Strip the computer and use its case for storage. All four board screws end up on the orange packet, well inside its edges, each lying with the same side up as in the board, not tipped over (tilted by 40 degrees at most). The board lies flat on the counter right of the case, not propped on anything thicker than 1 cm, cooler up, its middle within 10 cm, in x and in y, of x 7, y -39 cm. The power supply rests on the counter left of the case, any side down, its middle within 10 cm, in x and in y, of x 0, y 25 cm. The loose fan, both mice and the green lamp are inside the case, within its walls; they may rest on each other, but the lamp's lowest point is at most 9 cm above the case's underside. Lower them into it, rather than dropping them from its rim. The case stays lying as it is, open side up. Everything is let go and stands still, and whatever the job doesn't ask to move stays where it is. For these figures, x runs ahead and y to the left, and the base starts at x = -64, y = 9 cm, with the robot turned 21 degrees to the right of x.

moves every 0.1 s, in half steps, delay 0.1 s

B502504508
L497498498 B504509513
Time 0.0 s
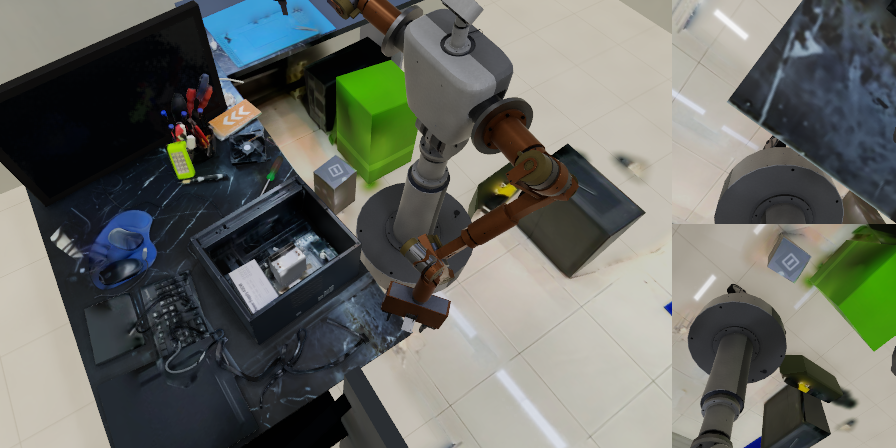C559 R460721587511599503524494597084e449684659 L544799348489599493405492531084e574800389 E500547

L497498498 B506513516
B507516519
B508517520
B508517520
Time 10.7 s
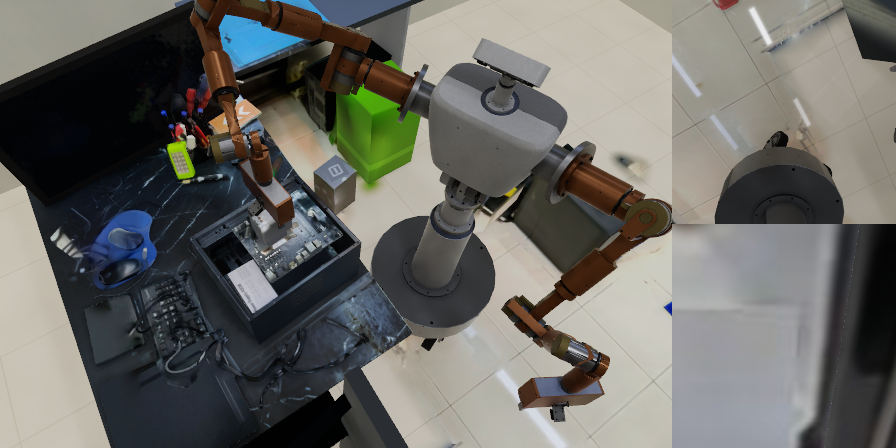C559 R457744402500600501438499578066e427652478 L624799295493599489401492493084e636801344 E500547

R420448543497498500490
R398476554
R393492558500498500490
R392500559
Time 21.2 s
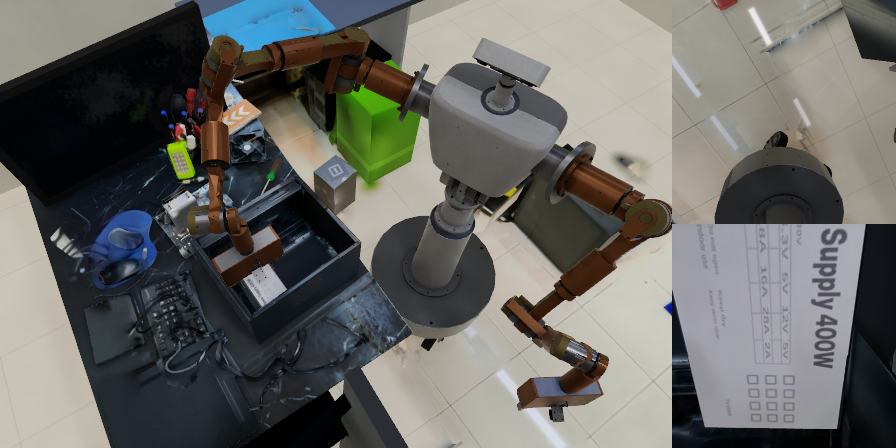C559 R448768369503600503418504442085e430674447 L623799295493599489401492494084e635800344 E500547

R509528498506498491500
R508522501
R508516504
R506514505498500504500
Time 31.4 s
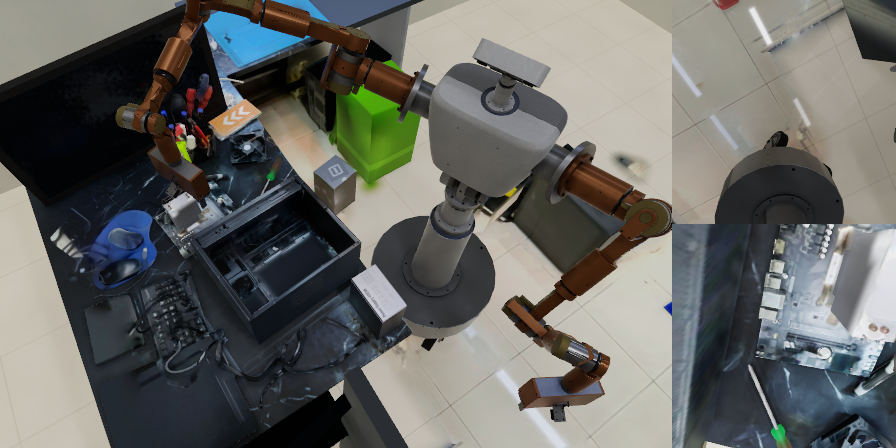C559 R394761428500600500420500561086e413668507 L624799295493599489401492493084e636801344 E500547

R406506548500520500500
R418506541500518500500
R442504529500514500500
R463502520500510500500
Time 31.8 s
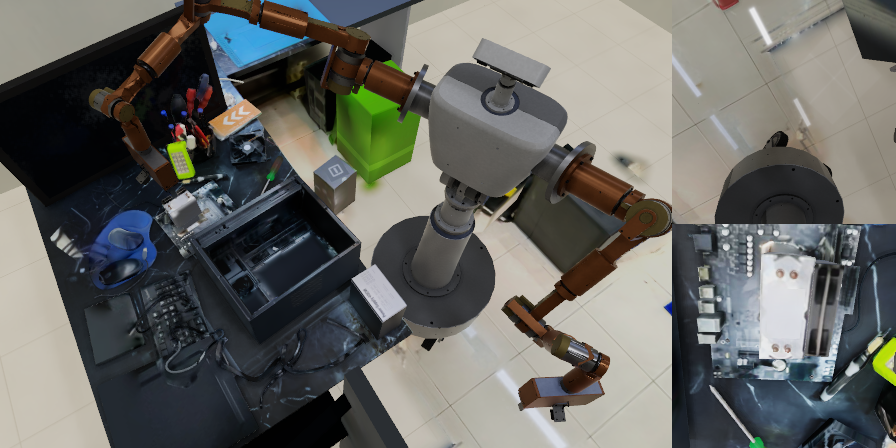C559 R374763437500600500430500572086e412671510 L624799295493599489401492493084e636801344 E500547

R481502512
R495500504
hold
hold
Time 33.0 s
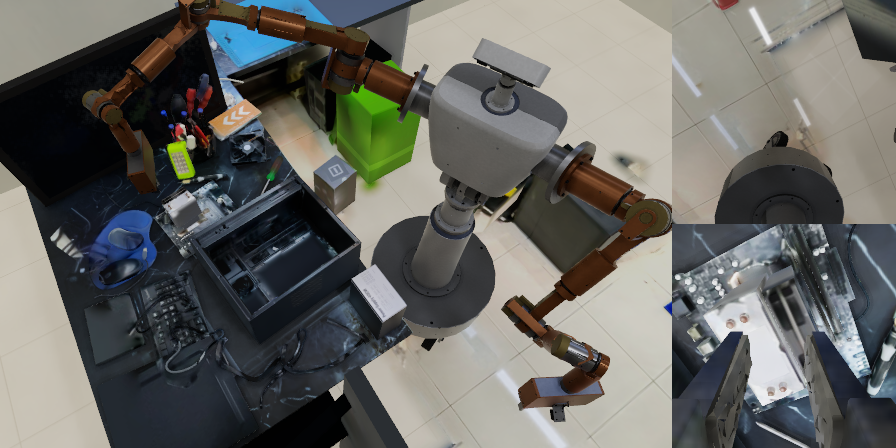C559 R366771441504600498478503598018e410675508 L624799295493599489401492493084e636801344 E500547

R476538511500562493500
R477540510499562496500
R477540510499564496500
R478538511500564493500
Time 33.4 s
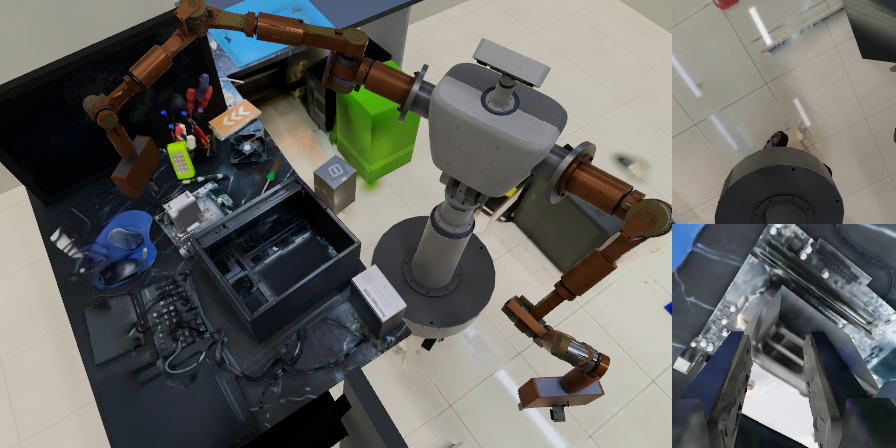C559 R360779443507600494528504596018e409678505 L624799295493599489401492493084e636801344 E500547

R480538510500562493500
R479538508499564496500
R482536509499562496500
R483534508499560496500
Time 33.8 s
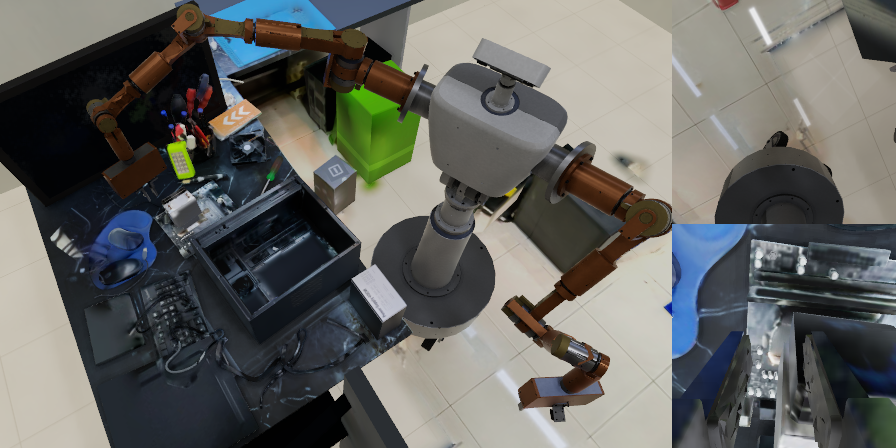C559 R356788444507599490570502571018e408683504 L624799295493599489401492493084e636801344 E500547

R485542506499544496500
R486550508500526497500
R490562507502514499500
R495572504
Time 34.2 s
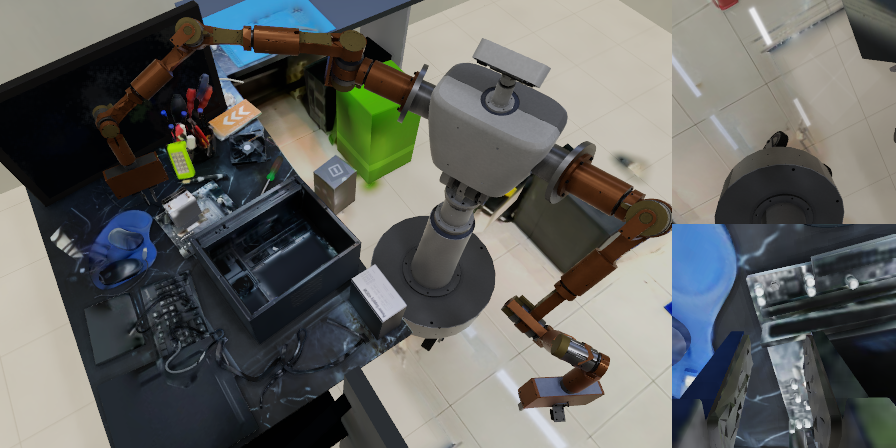C559 R352797446506599488588500548018e406687501 L624799295493599489401492493084e636801344 E500547

R500560503
R501544504
R501522502
R500504500
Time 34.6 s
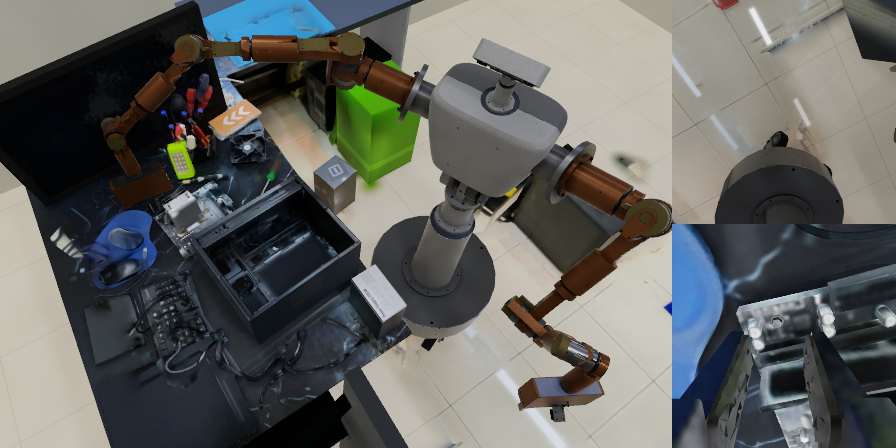C559 R352809446507599488588500547018e405694498 L624799295493599489401492493084e636801344 E500547

hold
hold
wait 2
R502512499497500500500
R502526496
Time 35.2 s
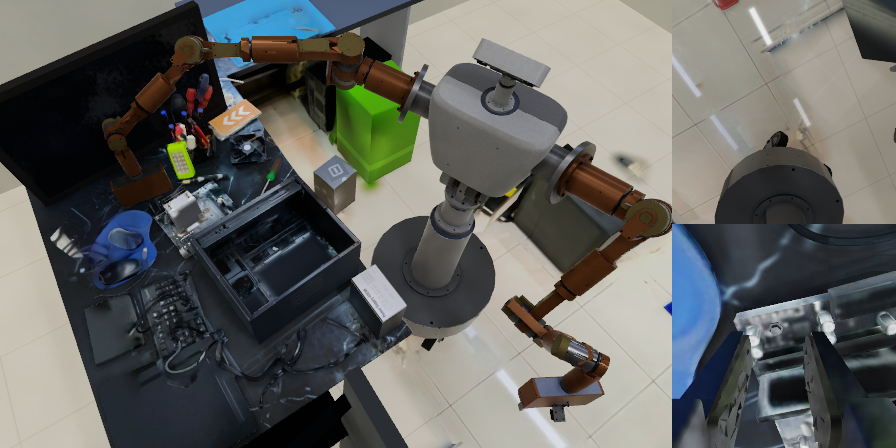C559 R352809446507599487588500547018e405695498 L624799295493599489401492493084e636801344 E500547

R502526496
R503522498
R502518499
R500516500
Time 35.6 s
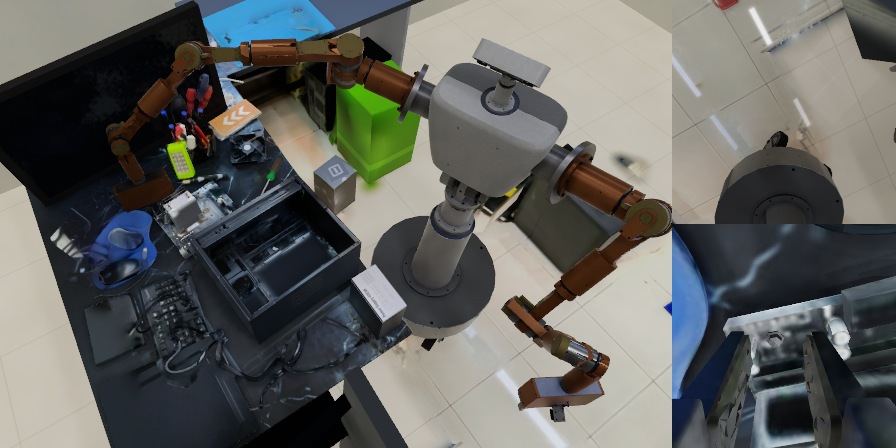C559 R352814445507599487588500547018e405697496 L624799295493599489401492493084e636801344 E500547

R498510501500498500495
R498502501500498500495
R500500500500500500494
R500500500500500500495
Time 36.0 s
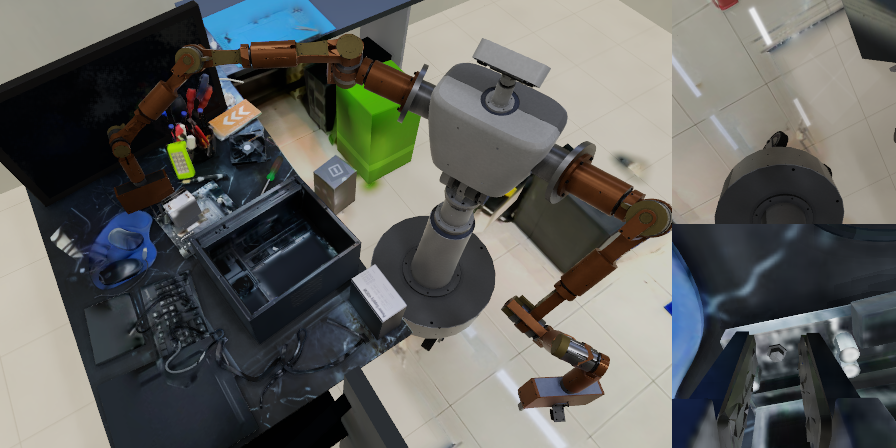C559 R352816445507599487588500547012e405699496 L624799295493599489401492493084e636801344 E500547

R500500500500500500495
R500500500500500500495
R500498500500500500495
hold
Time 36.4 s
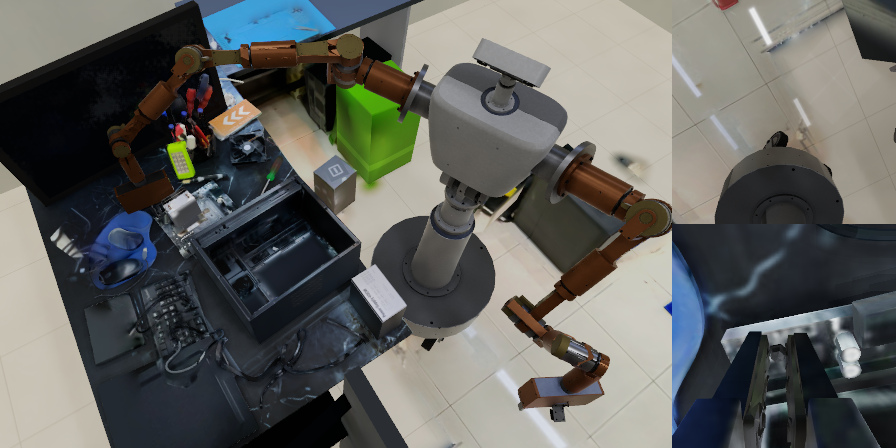C559 R352816445507599487588500547005e405699496 L624799295493599489401492493084e636801344 E500547

hold
R500500500500502500507
hold
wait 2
R500498500500492500500
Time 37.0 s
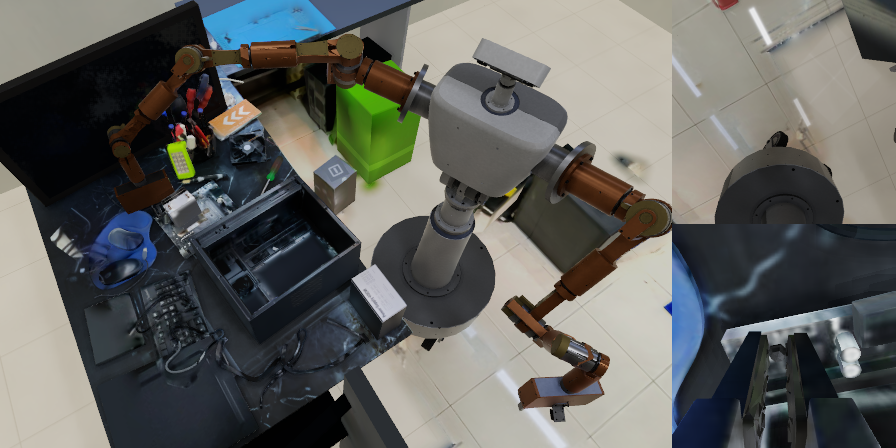C559 R352816445507599487588500547005e405699496 L624799295493599489401492493084e636801344 E500547

R500500500500482500500
R499500498500470500500
R499500498500460500500
R499500498500450500500
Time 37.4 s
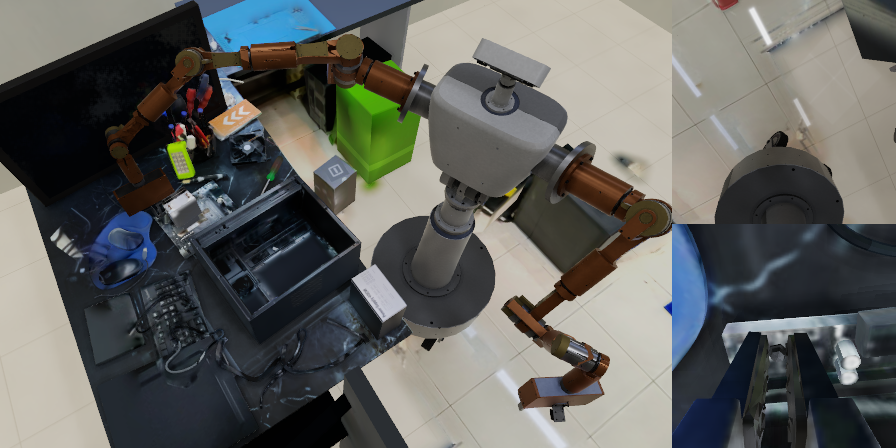C559 R352816445509599488578500563005e405701494 L624799295493599489401492493084e636801344 E500547

R497500500500442500500
R498500497500438500500
R499500496500436500500
R500500497500438500500
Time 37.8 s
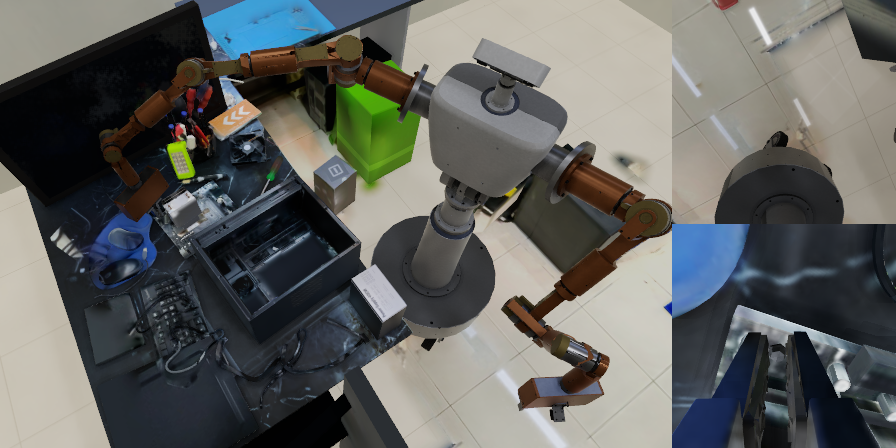C559 R352816445514599493541500591005e405705489 L624799295493599489401492493084e636801344 E500547

R500500497500438500500
R499500496500438500500
R499500496498438501500
R500500497498438501500
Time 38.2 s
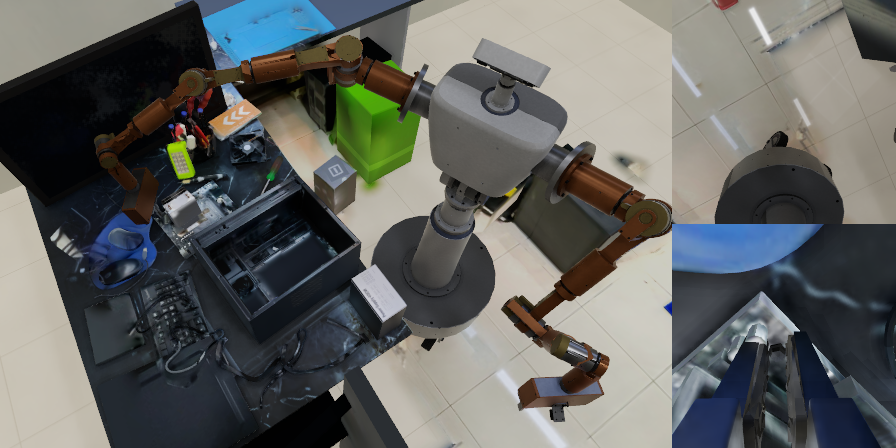C559 R352816445515599500493501600005e406708484 L624799295493599489401492493084e636801344 E500547

R499500498500438500500
R499500498500448500500
R500500497501456502500
R500498497501468502500
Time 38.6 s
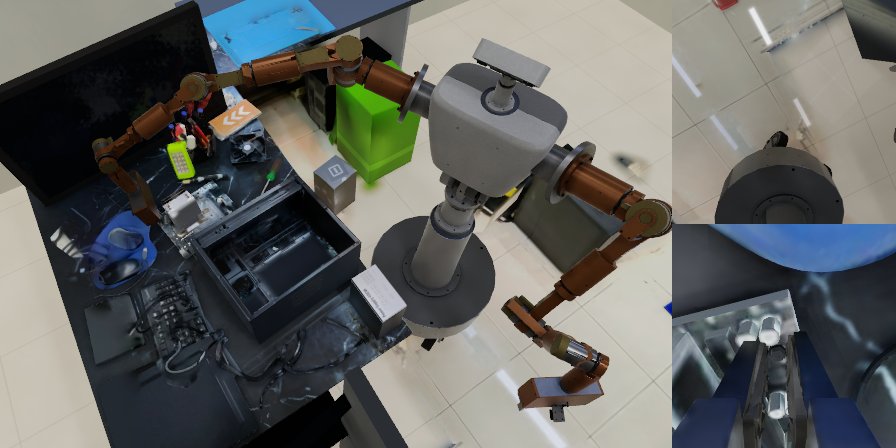C559 R352816445514599506452501588005e407709481 L624799295493599489401492493084e636801344 E500547

R499498498500478500500
R499500498498490501500
hold
hold
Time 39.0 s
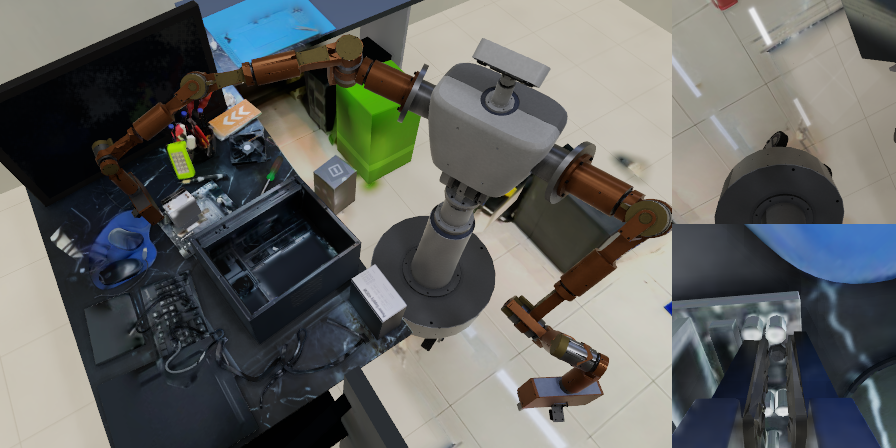C559 R352816445512599508440501580005e407708481 L623799295493599489401492494084e635801344 E500547

hold
hold
R500482500
R500466500
R500440500
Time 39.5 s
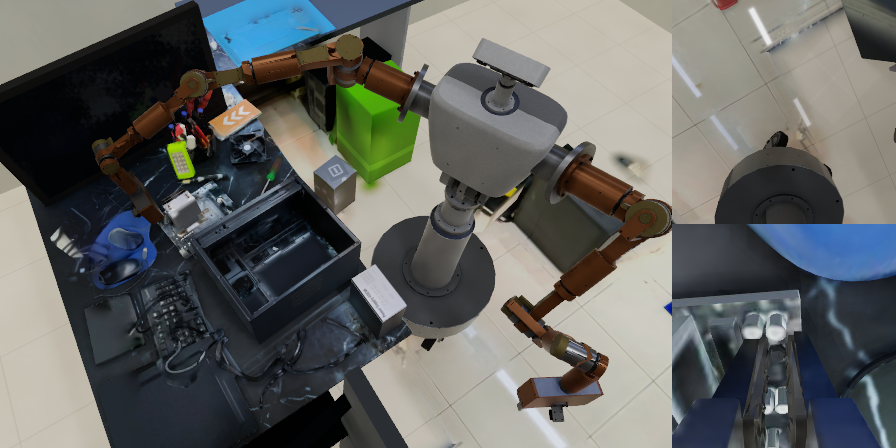C559 R352814445512599508440501580005e407706482 L623799295493599489401492494084e635801344 E500547

R500420500
R499410498
R500408500
R516422515499488498500
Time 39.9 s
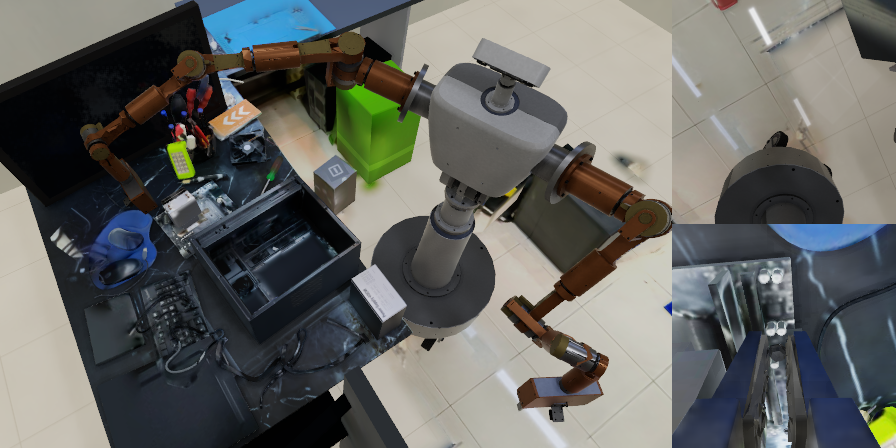C559 R352797445512599508440501580005e407695487 L623799295493599489401492494084e635801344 E500547

R532436526497476500500
R555462549494456502500
R573484567492440503500
R582494576491436502500
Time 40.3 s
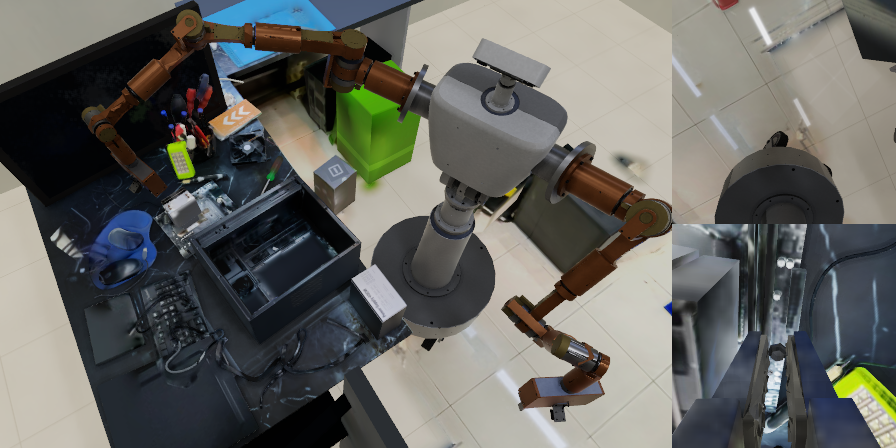C559 R362787452509599508421502561005e408683502 L624799295493599489401492493084e636801344 E500547

R585498577491436502500
R585500576491436502500
R581500574490434503500
R578504574490436503500
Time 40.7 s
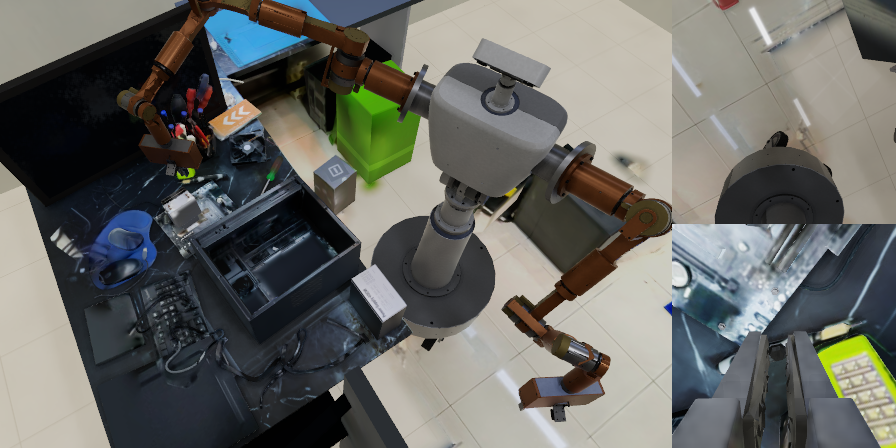C559 R380787469504600506401503514005e413679531 L624799295493599489401492493084e636801344 E500547

R576508571491436502500
R576514578494444502500
R578516581495454504500
R580524587498462504500
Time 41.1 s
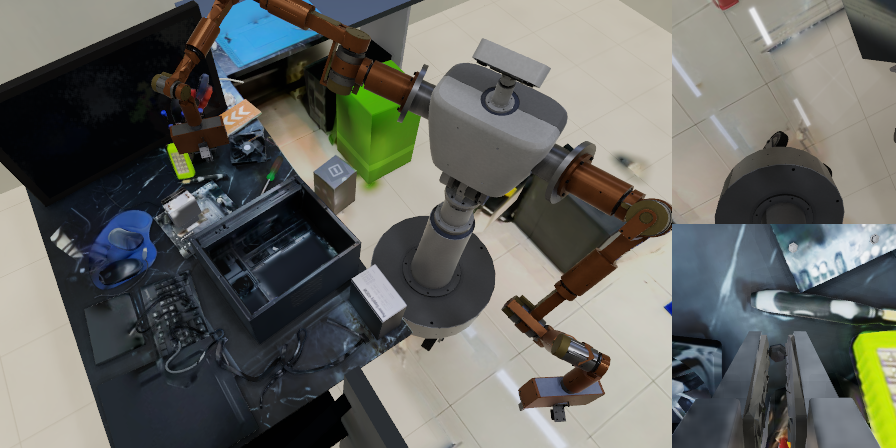C559 R397789486500600502405501468005e423689559 L624799295493599489401492493084e636801344 E500547

R581530592499468506500
R576534595499468506500
R573540598501466504500
R562538606501468504500
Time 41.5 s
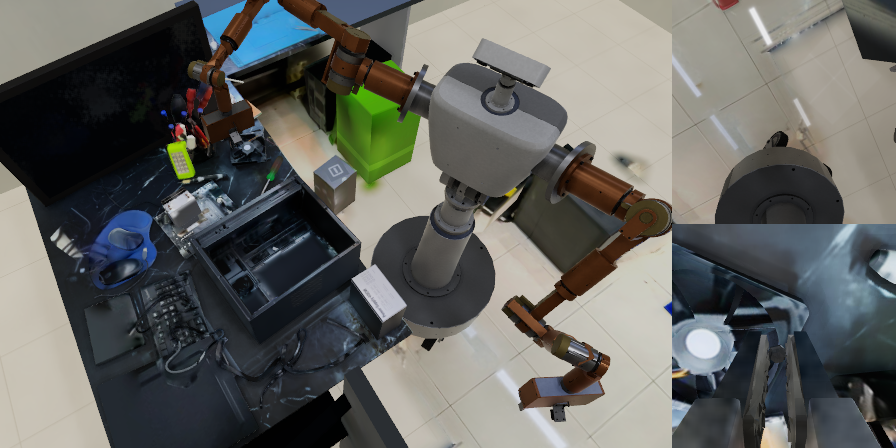C559 R413796505495600501418497442005e442703582 L624799295493599489401492493084e636801344 E500547

R554536612501472504500e638538584
R530530620501488502500e637526570
R511524624
R495518616
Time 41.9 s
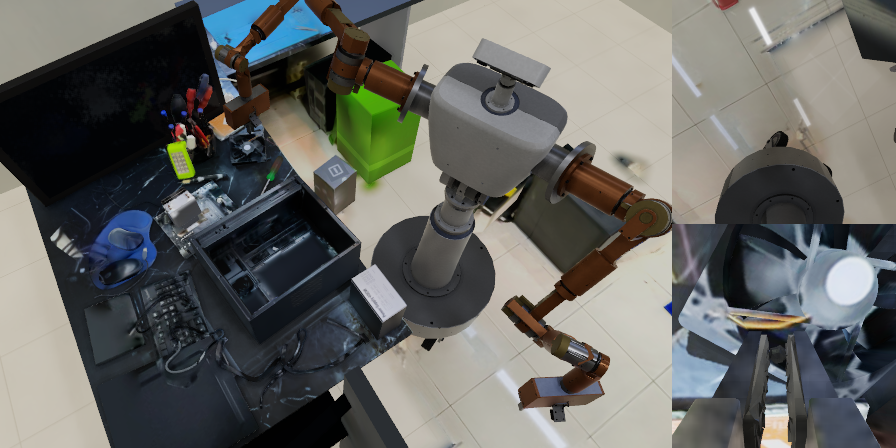C559 R421803530493600500430495429005e468709598 L624799295493599489401492493084e636801344 E500547

R484514609
R476512591
R472510579
R467508573
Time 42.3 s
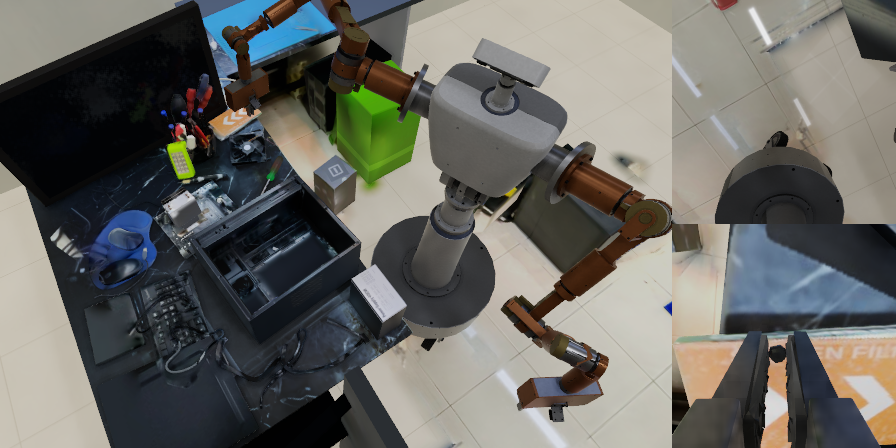C559 R418806552493600501429496430005e484709603 L623799295493599489400492494084e635801344 E500547

R464508568
R470506550
R478504537
R490502517
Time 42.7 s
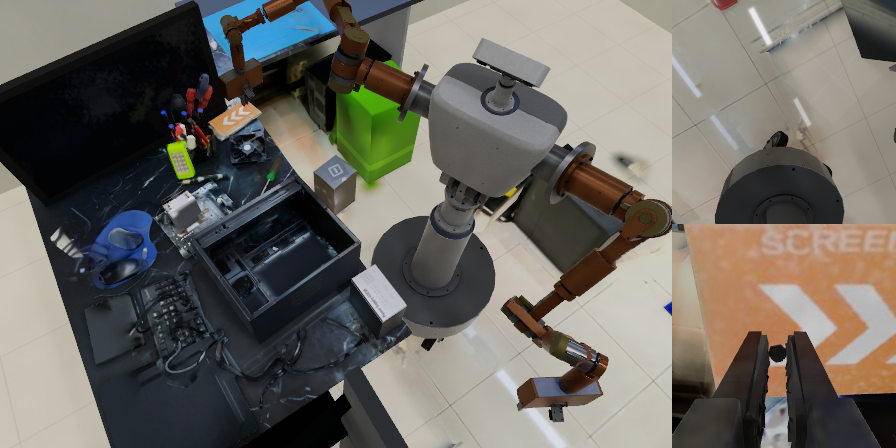C559 R411807566493600501428496430005e486709604 L623799295493599489400492494084e635801344 E500547

hold
hold
hold
R498512497
R495522494
